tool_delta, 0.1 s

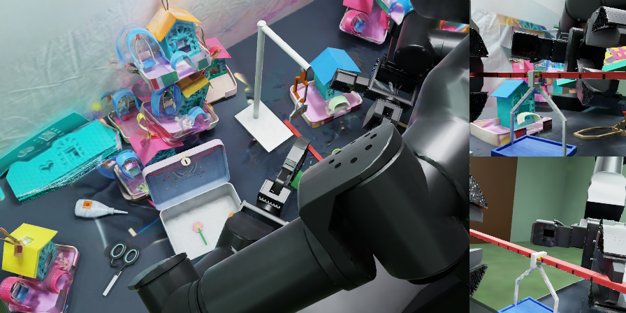R 256 943 452, -38 13 -91, -8 98 18, 28. L 143 956 526, 48 1 88, 0 100 -1, 4. Camera 1084, 0 89 46, 100 0 0

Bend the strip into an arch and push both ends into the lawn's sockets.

R501505500508502508499 L499497501501500500496
